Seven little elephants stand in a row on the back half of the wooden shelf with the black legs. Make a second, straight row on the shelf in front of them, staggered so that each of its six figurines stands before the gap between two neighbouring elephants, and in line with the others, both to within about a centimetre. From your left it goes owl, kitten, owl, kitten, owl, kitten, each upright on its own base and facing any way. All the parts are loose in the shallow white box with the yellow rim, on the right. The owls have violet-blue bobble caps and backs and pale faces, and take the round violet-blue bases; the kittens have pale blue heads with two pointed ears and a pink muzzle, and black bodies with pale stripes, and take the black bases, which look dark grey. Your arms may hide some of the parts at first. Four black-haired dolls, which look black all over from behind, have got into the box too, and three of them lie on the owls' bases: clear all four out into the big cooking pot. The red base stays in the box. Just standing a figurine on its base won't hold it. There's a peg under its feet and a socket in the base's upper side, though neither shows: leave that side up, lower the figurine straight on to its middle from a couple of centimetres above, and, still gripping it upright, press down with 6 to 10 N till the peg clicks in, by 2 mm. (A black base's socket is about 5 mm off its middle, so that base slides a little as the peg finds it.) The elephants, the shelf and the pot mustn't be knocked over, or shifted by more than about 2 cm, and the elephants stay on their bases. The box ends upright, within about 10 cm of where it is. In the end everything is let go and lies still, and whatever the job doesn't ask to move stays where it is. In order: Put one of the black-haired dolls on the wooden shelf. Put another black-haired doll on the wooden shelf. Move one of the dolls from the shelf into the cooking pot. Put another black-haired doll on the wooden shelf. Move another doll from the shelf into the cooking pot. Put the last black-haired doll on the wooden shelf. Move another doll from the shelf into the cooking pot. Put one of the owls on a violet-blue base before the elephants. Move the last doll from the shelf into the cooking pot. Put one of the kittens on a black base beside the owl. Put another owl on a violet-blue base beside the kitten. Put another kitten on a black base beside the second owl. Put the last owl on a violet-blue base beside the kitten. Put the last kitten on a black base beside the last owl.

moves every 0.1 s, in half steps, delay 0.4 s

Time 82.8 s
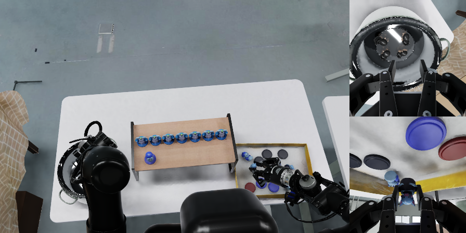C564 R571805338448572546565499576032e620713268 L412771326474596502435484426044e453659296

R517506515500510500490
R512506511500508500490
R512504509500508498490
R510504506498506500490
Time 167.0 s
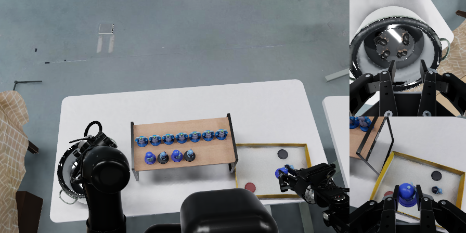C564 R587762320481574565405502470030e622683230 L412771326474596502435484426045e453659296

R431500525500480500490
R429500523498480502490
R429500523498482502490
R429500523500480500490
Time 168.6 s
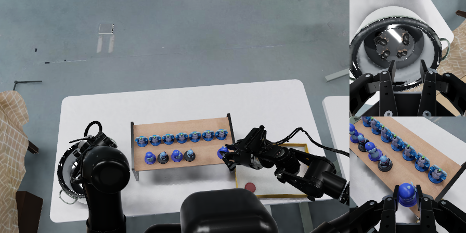C564 R534756340450573546433500426030e615691278 L412771326474596502435484426045e453659296

R474542503500484502490
R488530499498490502490
R492526500500492502490
R494528500502490502490
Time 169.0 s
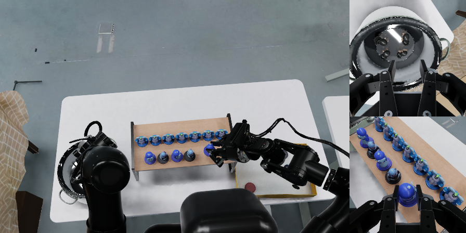C564 R522759344443572540443501418030e609695287 L412771326474596502435484426045e453659296

R498526498500492500490
R500520498498494500490
R498518498500494502490
R500518500
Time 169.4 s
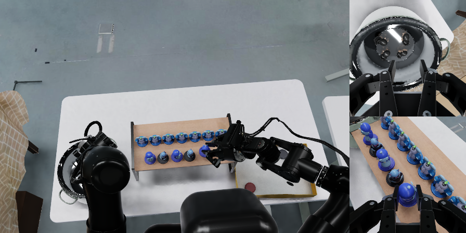C564 R519765345438570536451501413030e606698289 L412771326474596502435484426045e453659296

R500520498
R500520498
R500520498498498500490
R502512498
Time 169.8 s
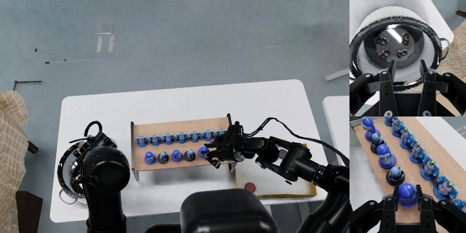C564 R519768345436570533455501411030e606700290 L412771326474596502435484426045e453659296

R502506498
R502504498
R502504498
R502504498
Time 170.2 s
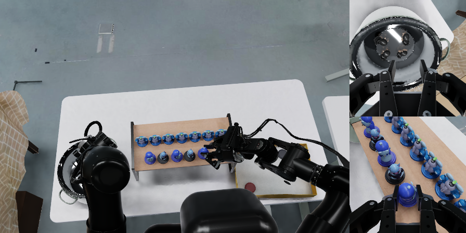C564 R519771345436570533456501410030e605701291 L412771326474596502435484426045e453659296

R502504498
R502504498
hold
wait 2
R500500500500500500514
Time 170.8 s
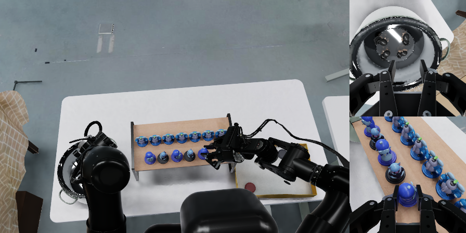C564 R519772345436570532456501410030e605701291 L412771326474596502435484426045e453659296

R500500500500500500513
R500500500500500500510
hold
hold
hold
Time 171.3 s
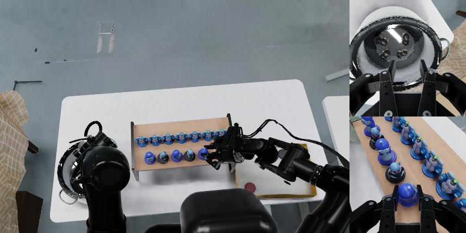C564 R519772344436570532456501410036e605701291 L412771326474596502435484426045e453659296

hold
R508476496
R518452493500502500500
R528442497498510502500
R536448498496514502500
R544466500492522502500
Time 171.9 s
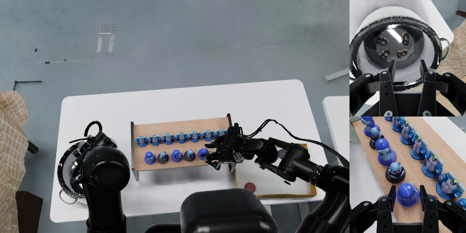C564 R519771344436570532456500410042e606701290 L412771326474596502435484426045e453659296

R548478502488530503500
R552490500486532503500
R554498498486534503500
R554500498486534503500
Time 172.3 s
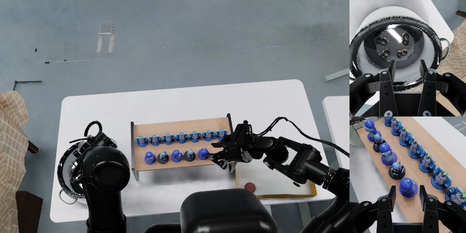C564 R525762342438571534449496414042e610696285 L412771326474596502435484426045e453659296

R554498498486534505500
R554498498486534505500
R554502498484534503500
R550506498484534503500
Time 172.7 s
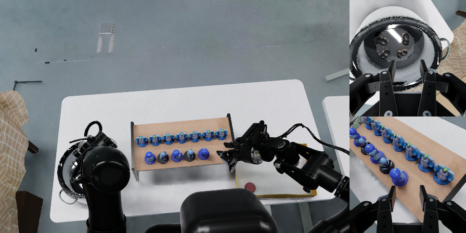C564 R535761342444573540430486430042e615694279 L412771326474596502435484426045e453659296

R548508498486534503500
R546516498486534503500
R546524498484534505500
R544528496484534505500
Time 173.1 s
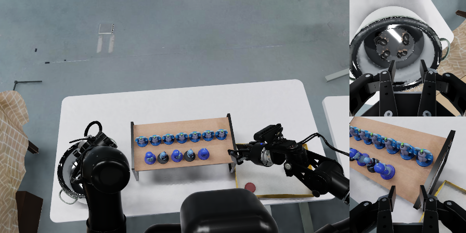C564 R546761341453576544416476451042e619693272 L412771326474596502435484426045e453659296

R546530498484534503500
R544530496484534503500
R544530498484534503500
R544530498484534503505
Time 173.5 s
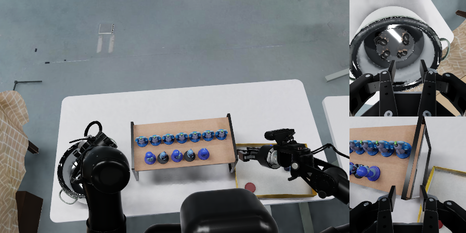C564 R555765341461580546408468477042e620692269 L412771326474596502435484426045e453659296

R544530498484534503505
R544530496484534505500
R544530496484534505500
R544530496484534503500
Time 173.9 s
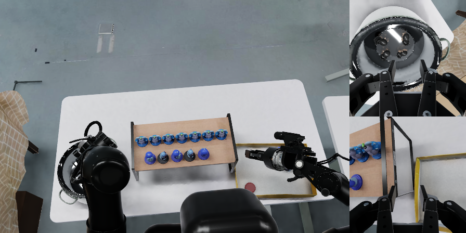C564 R564771340470584545407464504043e621693267 L412771326474596502435484426045e453659296

R544530498484534503500
R542530498484534503500e493492514
R542532496484534503500e491488516
R536518506486532505500
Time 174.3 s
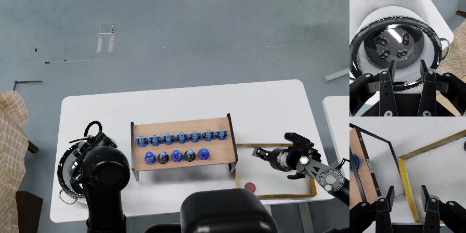C564 R573777339478588542413463532047e621694267 L412771326474596502435484426045e453659296

R538520506486532505500
R540528502486532503500
R540532496484534503500
R540532496482534503500e487494523
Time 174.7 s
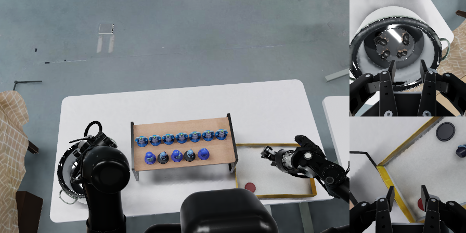C564 R582784338485593534426466558047e620693269 L412771326474596502435484426045e453659296

R540530496484532505500e485492527
R538518510488532503500
R538522508486532503500
R540532500484530503500
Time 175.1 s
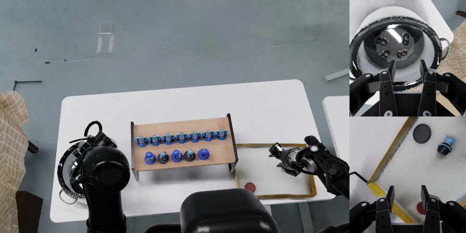C564 R591790337489596526444472578047e619695271 L412771326474596502435484426045e453659296

R540532496486528503500
R528524495490520504500e483498525
R522520497492514502500e483494525
R517508513498508500500
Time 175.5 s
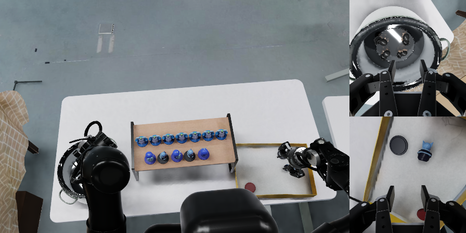C564 R599795338492598518466480592047e617695276 L412771326474596502435484426045e453659296

R514508507498508502500
R514512497496508502500
R512512499496506502500e485496519
R508510498496504502500e481492523
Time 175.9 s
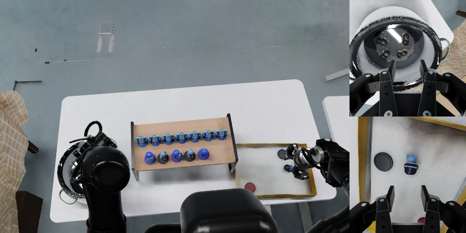C564 R606800337492599512480487597047e614696280 L412771326474596502435484426045e453659296

R506502510500502500500
R504502510500504500500
R508506502
R502504500
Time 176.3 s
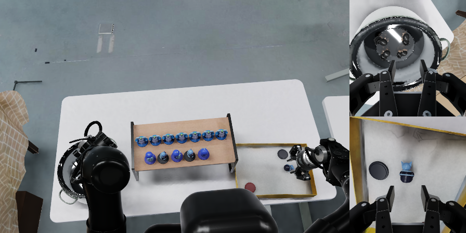C564 R609803335491599509486489598047e613697282 L412771326474596502435484426045e453659296

R498502500e492496510
Re492494510
R496496508
R496496506
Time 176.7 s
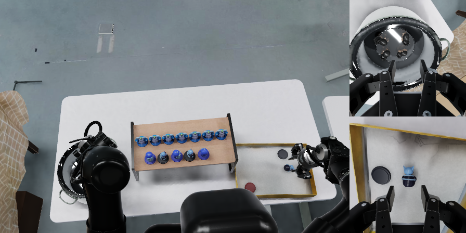C564 R611803337492599509488490599047e611697284 L412771326474596502435484426045e453659296

R498498504
R498498502
hold
hold
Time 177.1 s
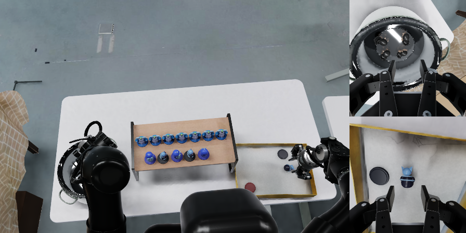C564 R611804336492599509488490599047e611697285 L412771326474596502435484426045e453659296

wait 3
R498518502
R498536504
R496548500498502502500
R496550500
R498540498e479526521
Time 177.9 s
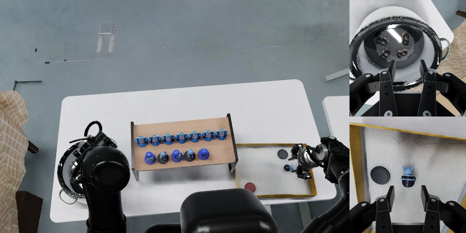C564 R611804336492599509488490599047e610697285 L412771326474596502435484426045e453659296

R498528496e481514519
R498512502500498498466
R498502504500498498466
R500502500500500500478
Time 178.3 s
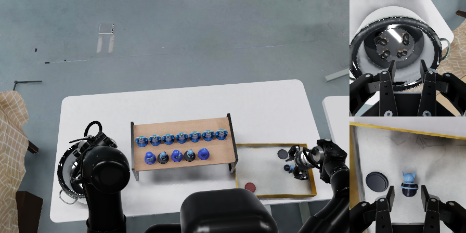C564 R611812337491599509490490599047e608703288 L412771326474596502435484426045e453659296

R500500500500500500482
R502500498500500500482
R502500498500500500482
R504466498
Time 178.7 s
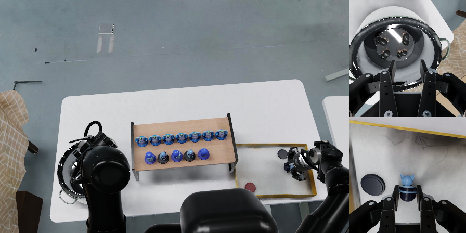C564 R610815337491599509489490599031e606704290 L412771326474596502435484426045e453659296

R504430496
R508442502
R504476506
hold
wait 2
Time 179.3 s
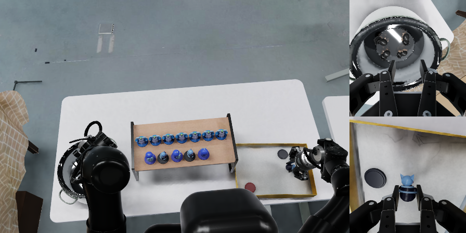C564 R610807337491599509488490599031e608699288 L412771326474596502435484426045e453659296

R502506500498510494490
R502514500499518488490
R494510502496556498490
R494502502496592510490
R498502498493602512490
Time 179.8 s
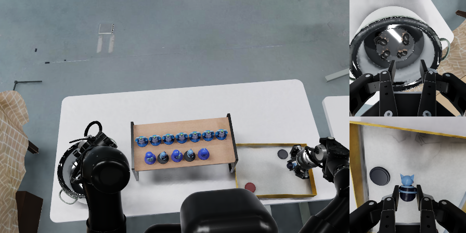C564 R611806337492599509490490599031e608697288 L412771326474596502435484426045e453659296

R502504492491604512490e506508494
R502504496493604512490
R504502498495604512490
R504512496498570500490
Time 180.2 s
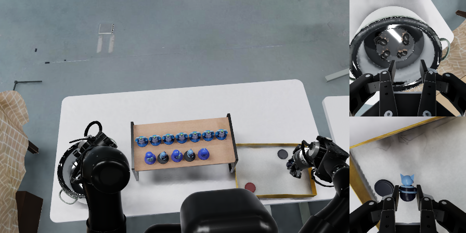C564 R610807338496600509539494592031e608698288 L412771326474596502435484426045e453659296

R506522492499536486490
R496526496499522486490e481506519
R494528498501518488490e475504525
R496522506502512490490
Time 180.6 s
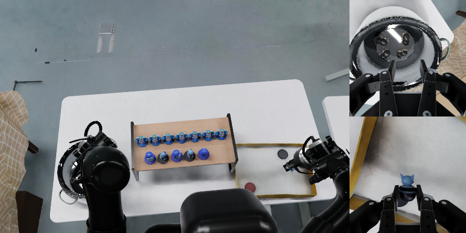C564 R611807338495599509591501541031e609700287 L412771326474596502435484426045e453659296

R492520506500506494490
R498514500500504498514
R496506500500502500513
R500502500500500500510
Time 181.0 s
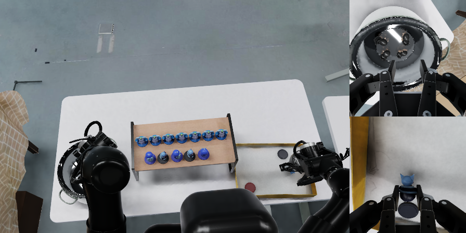C564 R611812337506599509597492523031e607702289 L412771326474596502435484426045e453659296

hold
hold
hold
hold
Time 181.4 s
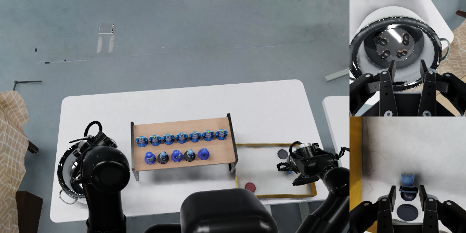C564 R611814338508599509597490521042e606703290 L412771326474596502435484426045e453659296

R498464500
R498428500
R504442508e500450496
R504478510e492474504
R498494508
R496496504
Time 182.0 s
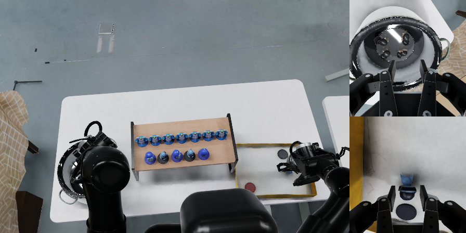C564 R610811337508599508597491522043e607701289 L412771326474596502435484426045e453659296

R498498502
R500498502
hold
hold
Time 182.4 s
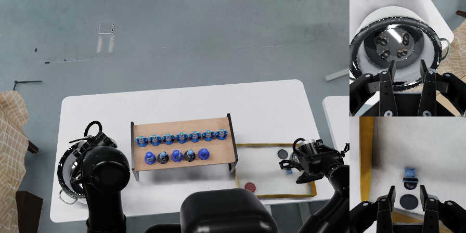C564 R611806337508599508597490521043e607696289 L412771326474596502435484426045e453659296

R500498498512498505500
R502498496522496509500
R507498488526496511500
R507500486528496511500
R507502480529498513500
R507504478529496513500
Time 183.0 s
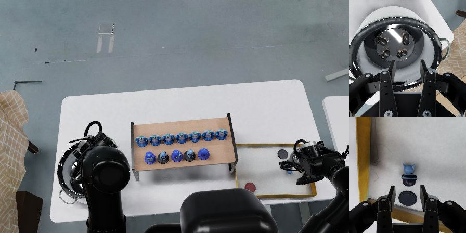C564 R610805338505599515597491523043e609695286 L412771326474596502435484426045e453659296

R509506476529496513505
R509504476529496513505
R509506474529496513505
R509508476529496513500
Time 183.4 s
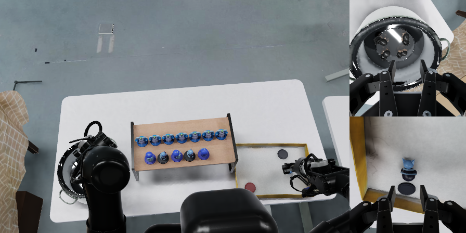C564 R610804338496592538597494525043e616694277 L412771326474596502435484426045e453659296

R511510476527496513500
R509508476527496513500
R507508476530494511500
R505512476530494511500
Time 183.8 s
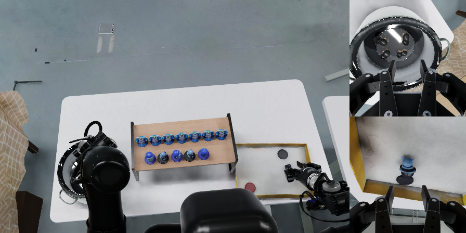C564 R610803337484579559596497529049e621697269 L412771326474596502435484426045e453659296

R503516480514498507500
R501520482
R498506496
hold
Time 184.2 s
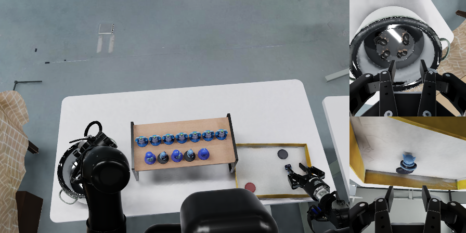C564 R612801335475560576595499532050e622705266 L412771326474596502435484426045e453659296

hold
R496520506
R493536514500502500500
R487544515498502502500
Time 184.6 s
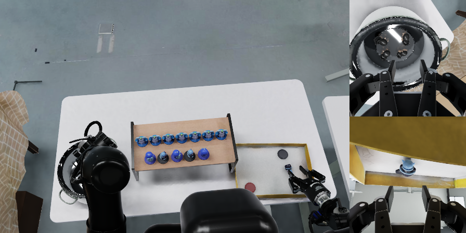C564 R612803333473557578594499533050e622709266 L412771326474596502435484426045e453659296

R487544515498502502500
R489534512
R490526506
R496514502500500500463e500514492
R498506500500500500463e502506490
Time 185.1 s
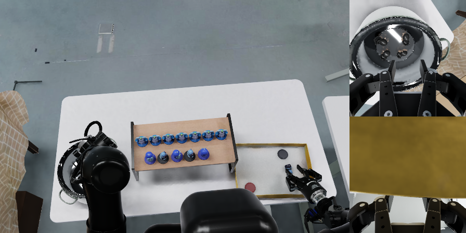C564 R612809336475557578595499531050e620715268 L412771326474596502435484426045e453659296

R504504494498502500475
R506504494498502498482
R504504494498500498482
R504504494498500500482
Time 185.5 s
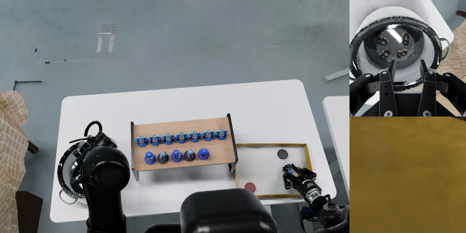C564 R610813338474556578595500531038e618719269 L412771326474596502435484426045e453659296

R509472478
R514440463
R515448483
R510474504
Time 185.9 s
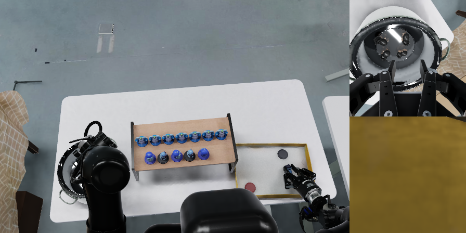C564 R610813338475556579595500531032e619718268 L412771326474596502435484426045e453659296

R500492506
R498496504
R498496504
R498496504
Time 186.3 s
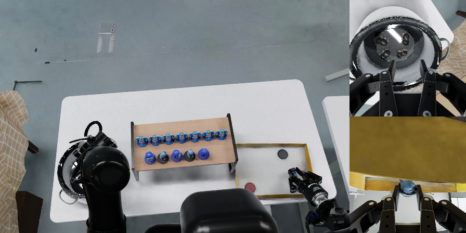C564 R612807333475558578595500531032e622711265 L412771326474596502435484426045e453659296

R498496504
hold
hold
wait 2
R497502518500498492490
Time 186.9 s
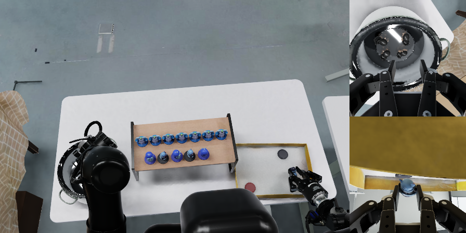C564 R612806333475557578595500531032e622711266 L412771326474596502435484426045e453659296

R494504538501498486490
R486506551501496486490
R484506553501494484490
R489504534500496490490
R489502528499496488490
R493506528499498484490
R487500527500496490490
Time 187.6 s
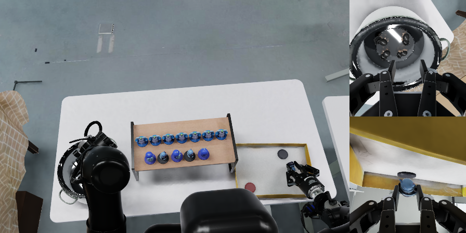C564 R611807340480559578594491532032e620711269 L412771326474596502435484426045e453659296

R489504520499496488490
R495504520499496482490
R491502516498496490490
R492500506504472464490e494500510
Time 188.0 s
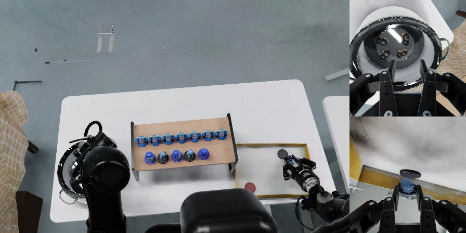C564 R610807346484561578593482533032e618711273 L412771326474596502435484426045e453659296

R498502500509448432490
R498500502511440424490
R494498506511438424490
R494496508513440425490
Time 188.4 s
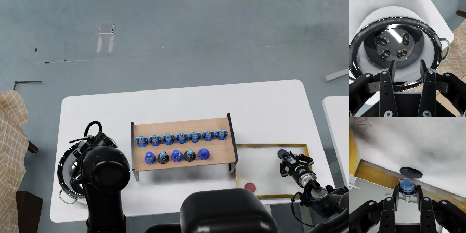C564 R609808349488563577587469539032e616711277 L412771326474596502435484426045e453659296

R494498508513440425490e494502508
R494498508511440424490e498502502
R506500500511442422490
R504500500511440422490
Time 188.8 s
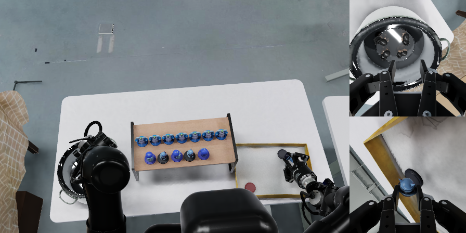C564 R610808348490564576534430563032e614710281 L412771326474596502435484426045e453659296

R494496508513438425490e492500510
R494496508513438425490e496500506
R504500502513442423490
R502502502511442422490
